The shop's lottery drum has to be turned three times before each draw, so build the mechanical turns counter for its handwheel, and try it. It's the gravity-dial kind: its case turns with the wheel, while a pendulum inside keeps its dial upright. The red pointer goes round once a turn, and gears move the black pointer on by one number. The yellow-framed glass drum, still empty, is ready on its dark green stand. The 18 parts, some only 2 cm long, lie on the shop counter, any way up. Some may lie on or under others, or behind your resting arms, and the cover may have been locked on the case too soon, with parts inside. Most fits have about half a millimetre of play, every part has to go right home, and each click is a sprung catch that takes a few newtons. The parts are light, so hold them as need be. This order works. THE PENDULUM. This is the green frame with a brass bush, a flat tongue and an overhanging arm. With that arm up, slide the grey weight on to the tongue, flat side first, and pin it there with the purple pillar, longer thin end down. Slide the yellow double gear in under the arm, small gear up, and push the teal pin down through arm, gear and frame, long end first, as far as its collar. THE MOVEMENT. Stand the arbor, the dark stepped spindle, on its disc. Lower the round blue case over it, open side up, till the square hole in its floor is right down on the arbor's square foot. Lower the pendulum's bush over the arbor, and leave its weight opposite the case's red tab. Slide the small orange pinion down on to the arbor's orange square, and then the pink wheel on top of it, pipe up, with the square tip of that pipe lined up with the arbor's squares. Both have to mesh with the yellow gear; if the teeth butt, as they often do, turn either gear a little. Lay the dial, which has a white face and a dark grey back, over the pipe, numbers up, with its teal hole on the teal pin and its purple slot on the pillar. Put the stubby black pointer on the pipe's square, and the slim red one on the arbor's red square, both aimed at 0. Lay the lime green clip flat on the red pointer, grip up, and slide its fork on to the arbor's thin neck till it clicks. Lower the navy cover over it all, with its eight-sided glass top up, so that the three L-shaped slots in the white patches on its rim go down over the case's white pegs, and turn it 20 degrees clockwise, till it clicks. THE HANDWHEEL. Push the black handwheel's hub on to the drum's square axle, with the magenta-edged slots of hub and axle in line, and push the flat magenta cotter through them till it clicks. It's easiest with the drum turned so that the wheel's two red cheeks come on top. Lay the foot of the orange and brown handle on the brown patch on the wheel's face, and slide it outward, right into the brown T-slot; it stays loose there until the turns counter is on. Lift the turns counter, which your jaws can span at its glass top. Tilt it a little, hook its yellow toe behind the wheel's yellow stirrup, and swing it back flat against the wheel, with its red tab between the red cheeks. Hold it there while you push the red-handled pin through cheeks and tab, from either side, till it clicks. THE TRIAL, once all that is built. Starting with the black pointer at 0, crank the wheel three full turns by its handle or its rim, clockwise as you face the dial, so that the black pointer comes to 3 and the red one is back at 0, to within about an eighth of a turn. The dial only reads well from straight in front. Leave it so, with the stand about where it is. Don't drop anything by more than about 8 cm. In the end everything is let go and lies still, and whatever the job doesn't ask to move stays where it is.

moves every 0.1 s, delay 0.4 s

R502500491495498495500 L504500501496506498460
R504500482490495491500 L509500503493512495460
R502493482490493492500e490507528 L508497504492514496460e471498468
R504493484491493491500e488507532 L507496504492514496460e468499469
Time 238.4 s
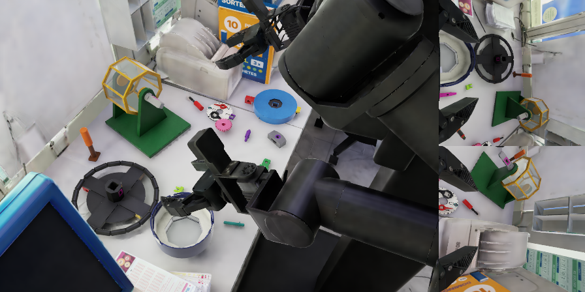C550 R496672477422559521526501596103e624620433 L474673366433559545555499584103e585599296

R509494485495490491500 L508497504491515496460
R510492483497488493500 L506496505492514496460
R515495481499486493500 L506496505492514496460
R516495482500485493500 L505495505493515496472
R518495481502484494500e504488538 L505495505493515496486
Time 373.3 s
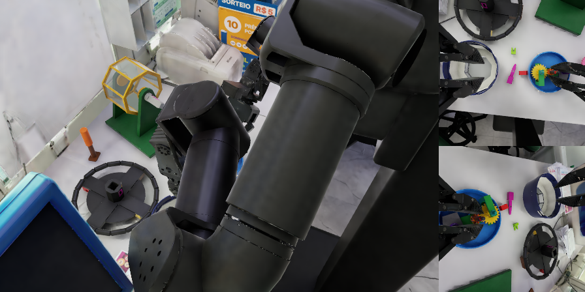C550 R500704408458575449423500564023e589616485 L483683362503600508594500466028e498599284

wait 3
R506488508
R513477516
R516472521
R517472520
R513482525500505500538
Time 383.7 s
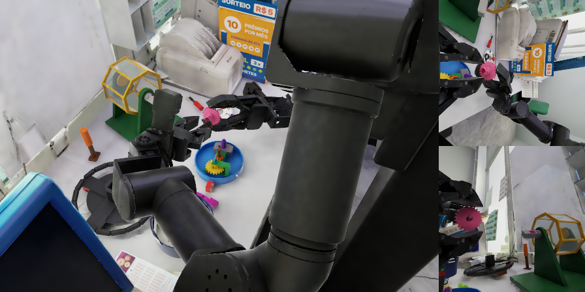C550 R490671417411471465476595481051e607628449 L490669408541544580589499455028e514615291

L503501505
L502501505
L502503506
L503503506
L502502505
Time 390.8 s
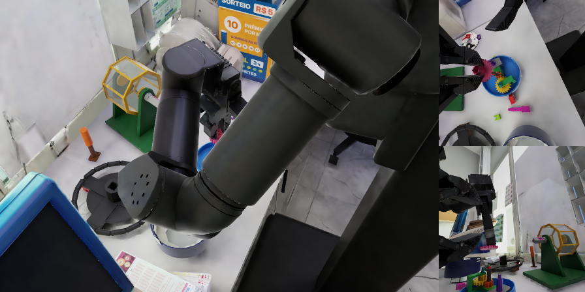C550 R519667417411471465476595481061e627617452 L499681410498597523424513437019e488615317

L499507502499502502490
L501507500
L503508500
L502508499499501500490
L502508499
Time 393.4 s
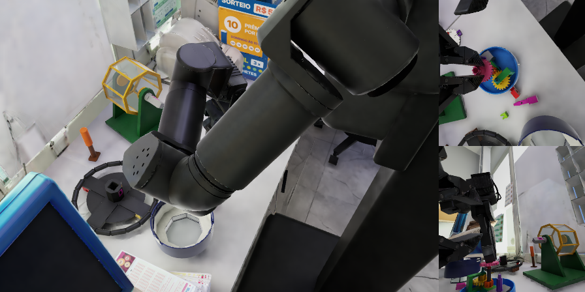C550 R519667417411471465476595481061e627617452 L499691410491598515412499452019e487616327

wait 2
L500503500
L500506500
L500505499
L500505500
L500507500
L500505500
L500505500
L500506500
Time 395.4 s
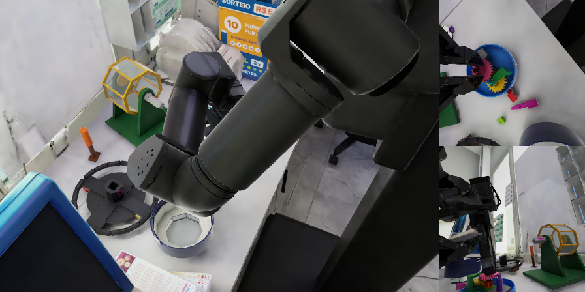C550 R519667417411471465476595481061e627617452 L499699410491598515412499453019e489617328

L500502500
hold
hold
hold
R498505506507504498500 L500501500500500501514
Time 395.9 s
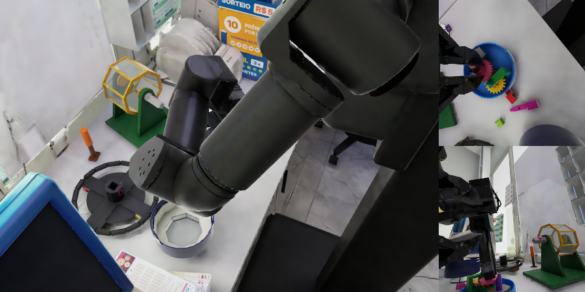C550 R519667417411471465476595481061e627617452 L499701410491598515412499453019e489618328

R497511513514507496500 L500501500500500501514
R498512516515509496500 L501501499500500500510
R497511516515510496500
R497511515514509496500 L502485497
R498511515514508496500 L503471495
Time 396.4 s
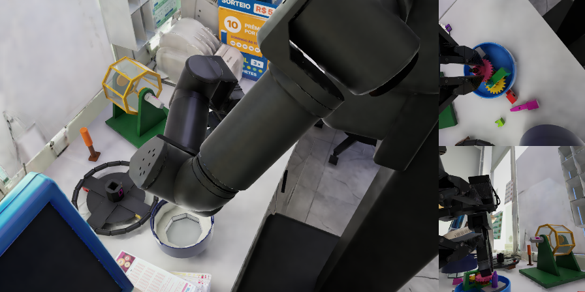C550 R519669419409475466478597489061e628616451 L499701410490598515412499453024e489618328

R498507509509505497500 L499477499
R498507509509505497500 L498478500501499500500
R497511514514507496500 L501470498501498498500
R497512516515508495500 L502472504504496493500
R497512516515507494500 L504479508505494489500
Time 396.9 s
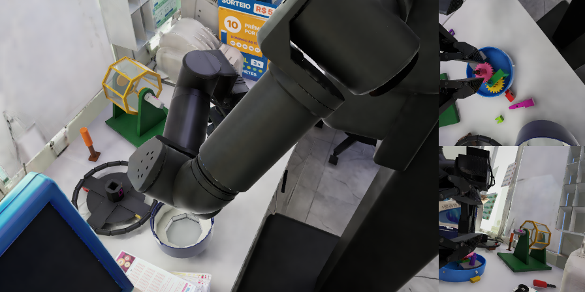C550 R517675427404490475485597518061e632614447 L501695409491599515412499453030e488617326

R497512516516506494500 L504484510504493486500
R497511516516506494500 L506486512505493485500
R498512516515506493500 L504487512505492485500
R498513516515505493500 L506487511504491484500
R497512516516504493500 L505488510504491484500
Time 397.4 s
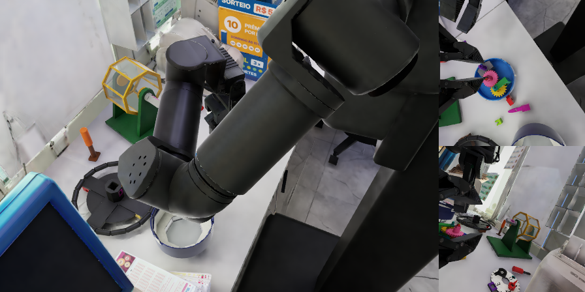C550 R516680434401503485496589545061e633613444 L505683410505598519416514448030e486615323

R497512517516504493500 L506488510504492484500
R496511518516504493500 L506488510504492484500
R496512518516504492500 L507488511505492484500
R496512517515503491500 L507488510504492484500
R496511517515502491500 L507488510504492484500
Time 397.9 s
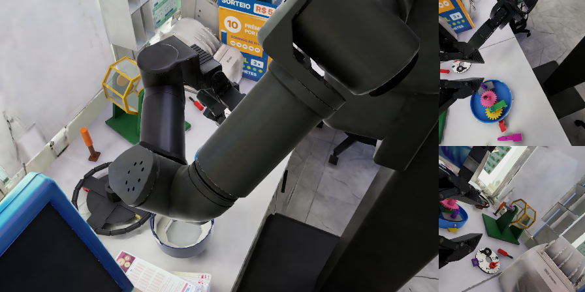C550 R515687442402519496511571569061e633613442 L510676417531590530433543440030e486614321

R496510518515501491467 L506488511504492484500
R496511518515501491467 L505489510504492484500
R495511518515500491475 L504489510504492484500
R495511517515500490491 L504488511503491484500
R495510518515500490500 L502488511503491484500
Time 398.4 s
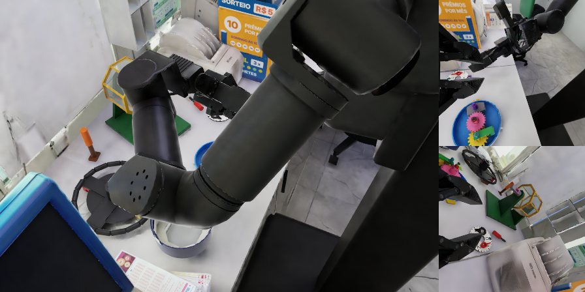C550 R514694451406534509524545586057e633614443 L515669423551574543458565437030e488615319

R494509517514500490500 L501488511503491484500
R487512518512500492500 L499489511503491484500
R479515517509500494500 L498489511503491484500
R485510510505500497500 L496489511502491484500
R493501502 L495489511501491484500
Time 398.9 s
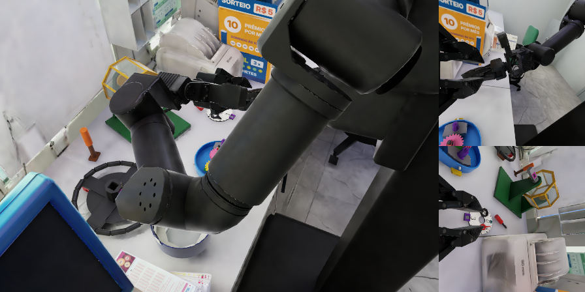C550 R512700458413546519530517594029e632614446 L518662428562555555487577438030e491617318

L493489512501490484500
L492489511501490485500
L489489511501490485500
L487489511501490484500
L485489511500489484500
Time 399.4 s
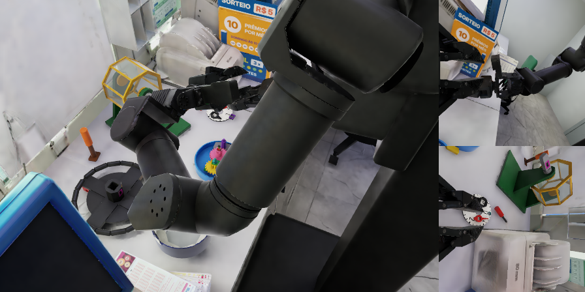C550 R507705465417550525530501595029e627618448 L516655434565531569524579443030e495620318

L484490511499489485500e513507498
L482489510499490485500
L480488511499490485500
L478489510498489485500
L477489509498489485500
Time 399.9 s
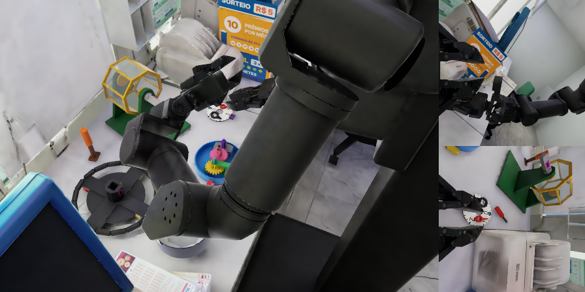C550 R507705464417550526530501595029e627618448 L509649440557512582556567452030e499622318

L478492507497489486500
L477494506496489487500
L478495504496490487500
L478497503496490487500
L478500501495489487500
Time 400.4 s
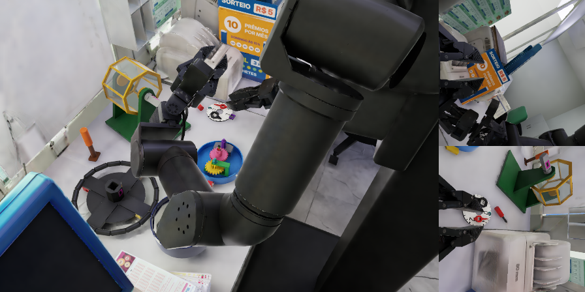C550 R507705464417550526530501595029e626618448 L498643446541500591581546464030e504624316

L478501500494489488500
L479504498493490488500
L479505497492490489500
L479509494491490489500
L480510493491491490500e505498490
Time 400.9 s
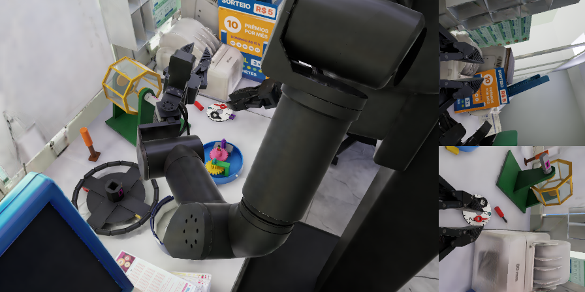C550 R507705464417550526530501595029e626618448 L486643448521501598596521479030e507624311

L480515490489491490500e504498491
L480516489489490490500
L482518486488491492500
L484519485487492492500
L486517482486493493500
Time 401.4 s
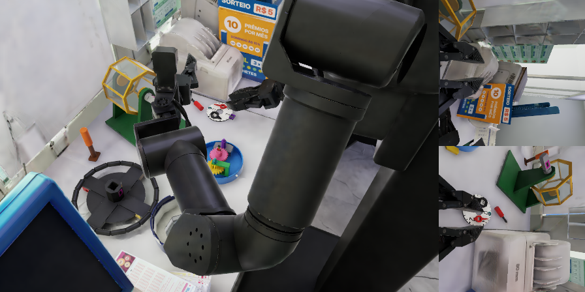C550 R507705464417550526530501595029e626618448 L476648446506513599600499494030e508622306

L488516481486493494500
L491514479486494496500
L495513478485495496500
L498511476484496497500
L501509475485496499500
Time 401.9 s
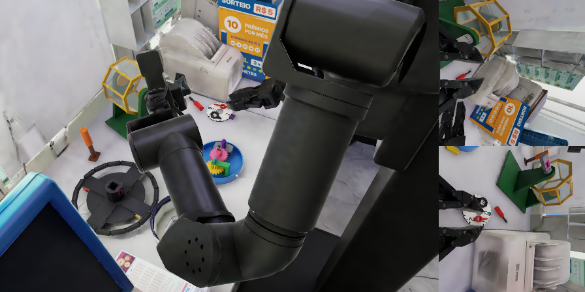C550 R507705464417550526530501595029e626618448 L468661438494539592597480514030e507620302

L505508472485497500500
L510509470484499500500
L505503482490500501500
L506500484491500502500e503503503
L512505475487500502500e505505504
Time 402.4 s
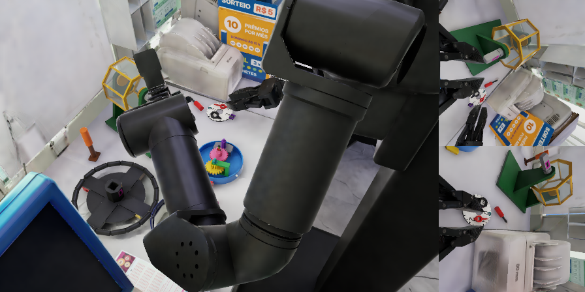C550 R507705464417550526530501595029e626618448 L468670424491565575593480529030e504617300

L513502481490500501500
L512502480490500502500
L513504478489500502500
L513503481490501501500e498502506
L506500491495500500500e492496500
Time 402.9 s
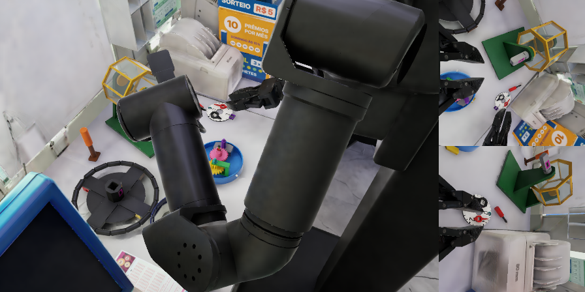C550 R507705464417550526530501595029e626618448 L474674411490581558593488534030e504618301

L500501490495500501500
L503503487494500501500
L505502491495500501500
L504502493496500501500e492495499
L503501495497500500500e486490494
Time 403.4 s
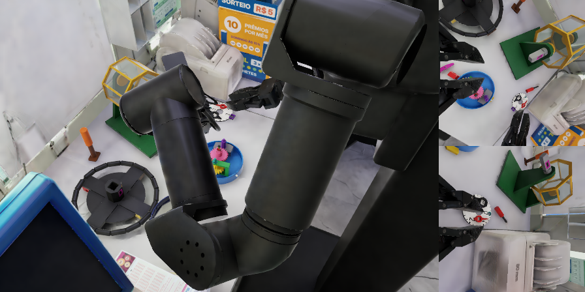C550 R507705464417550526530501595029e626618448 L481676402489589543594495534030e505619303

L498502490496500501500
L499501493497500501500
L502502494497500501500
L503501495497500501500e486489495
L503501497e482485492
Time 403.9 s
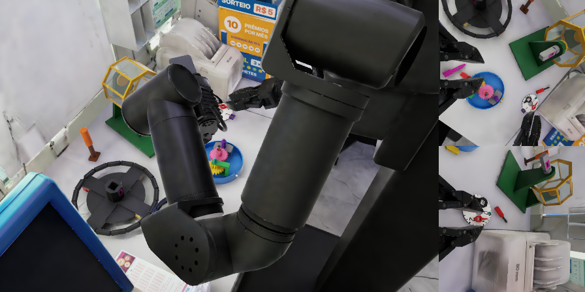C550 R507705464417550526530501595029e626618448 L484678397489593536594498534030e503619304

L494501494
L496500498
L498499500
hold
L498499500
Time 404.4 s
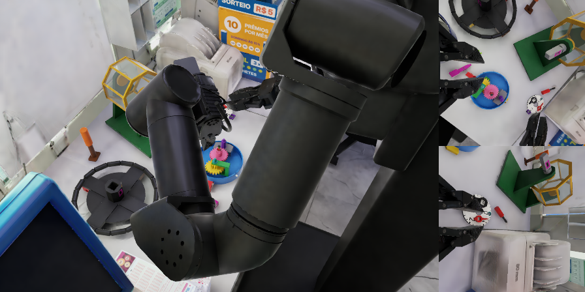C550 R507705464417550526530501595029e626618448 L485678395488594532594500534030e499616302

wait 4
R497502501
R495503502
R493504501
R495503500
R495503500
R495504501
R494504501
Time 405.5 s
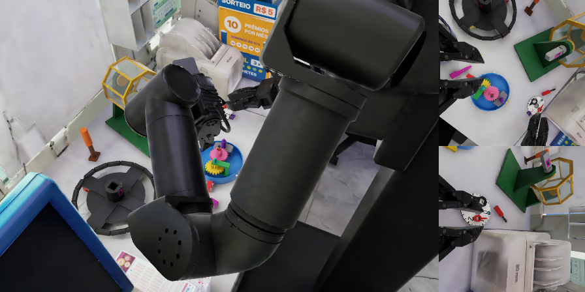C550 R506706465418550526530501595029e625619448 L485678394488594532594501534030e499615302

R495503501
R495503501
R494504501
R493504501
R495503501
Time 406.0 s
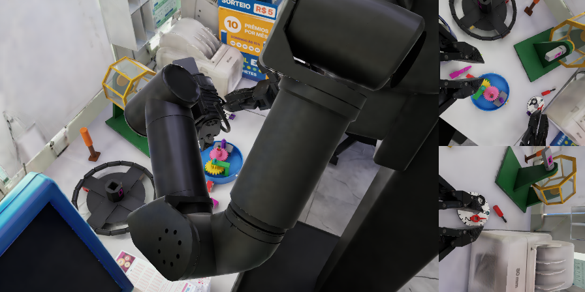C550 R503707466418550526530501595029e623621448 L485678394488594532594501534030e499615302

R498502500499500500480
R499501499499500500480
R500500499500500500486
R500500500500500500493
R500500500500500500493
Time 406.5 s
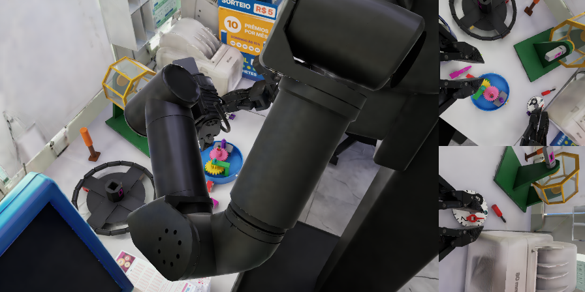C550 R501709466417550526530501595026e620622448 L485678394488594532594501534030e499615302

R500500500500500500492
hold
hold
hold
hold
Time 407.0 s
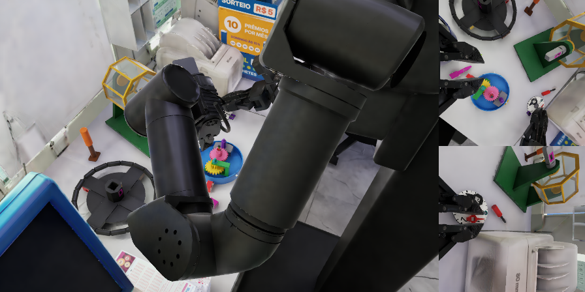C550 R501709466417550526530501595017e620622448 L485678394488594532594501534030e499615302

R498480495
R495460490
R498463479500497501490
R503478470500495501490
R505492475500496500490
R516498481500494500490
R527502483501492499490
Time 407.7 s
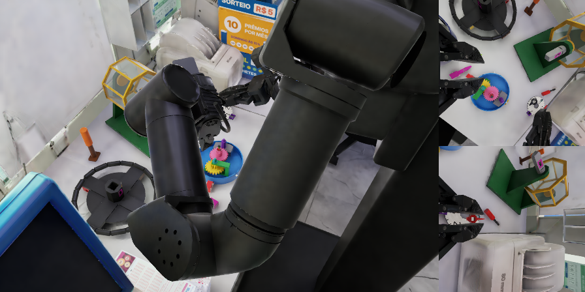C550 R499700463417550526530501595017e624619449 L485678394488594532594501534030e499615302

R534505481500491499490
R533504481500490499490
R536507483501490499490
R534506484500490499490e514485503
R525506488500493498490e510489500
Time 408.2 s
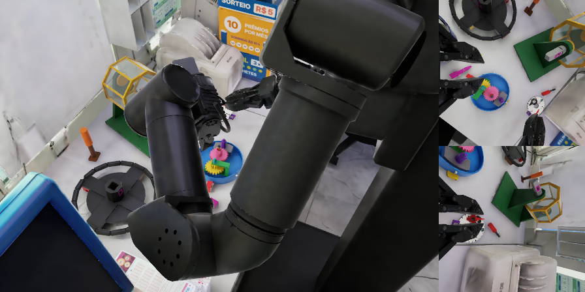C550 R506696452415549517520501598017e631614451 L485678394488594532594501534030e499615302

R519508495500496499490
R516510494500496500490
R516512493501496499490
R511508494500497500490
R506508497
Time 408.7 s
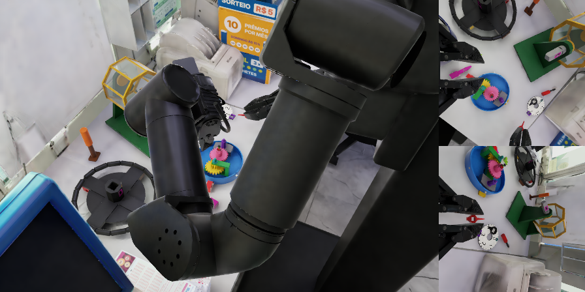C550 R520698445413550504505501600017e637608454 L485678394488594532594501534030e499615302

R502509500
R499507500
R499506500
R499506499
R499507499
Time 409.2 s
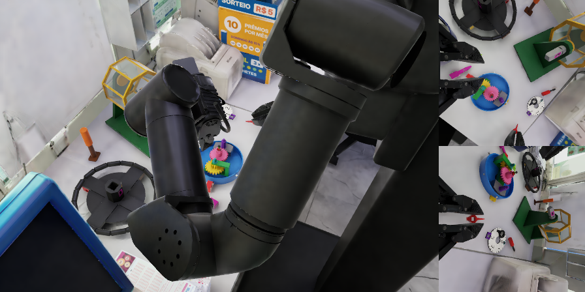C550 R526702443413550500500501600017e637608454 L485678394488594532594501534030e499615302

R499505499
R499502500
hold
hold
hold
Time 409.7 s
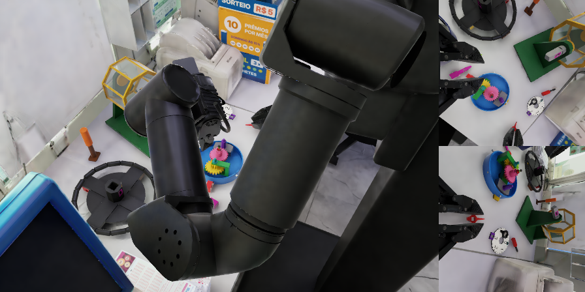C550 R526707443413550500500501600017e635610452 L485678394488594532594501534030e499615302

R499502499
R499506499
R500508499
R500505500
R499503500
R499503500
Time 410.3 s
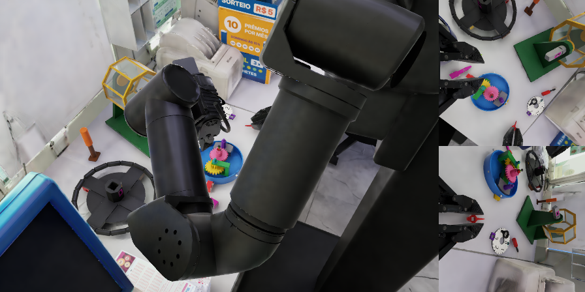C550 R525708443413550500500501600017e634611452 L485678394488594532594501534030e499615302

R499502499
hold
hold
hold
hold
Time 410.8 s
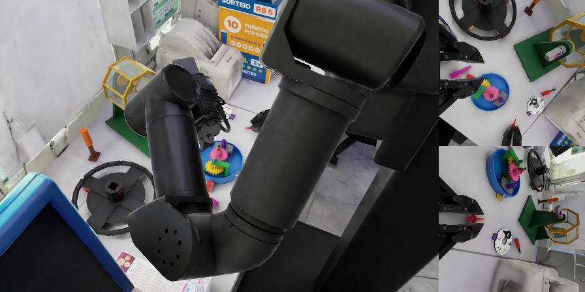C550 R525710443413550500500501600017e632613451 L485678394488594532594501534030e499615302

R501501500500499499514 L503505514500501500508
R501501500500499499513 L506510528500503500508
R501500501501500500510 L510511537500504499506e487506532
L506506524e483497518
L502506522500503500500
L504510528500503500500
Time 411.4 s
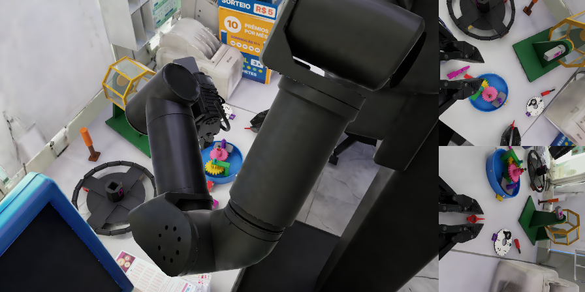C550 R525710443414550499500501600022e632613451 L485680397487594531594502533034e498616305

L510510536500504500500
L508506523e486495519
R508495500 L507506523500503499500e484492518
R516491500 L501511526499504501500
R520489501 L506510535500504500500
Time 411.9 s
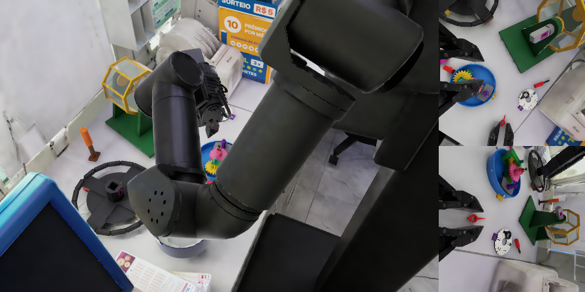C550 R525710443413550500500500600029e633612451 L487685412489594532596501529038e493618318

R513493501 L507505523
R508486501 L506506523500502500500
R507477501 L507511529500503500500e493494528
R509473501 L511511536500504500500e492492533
R506483500 L503506521500503501500
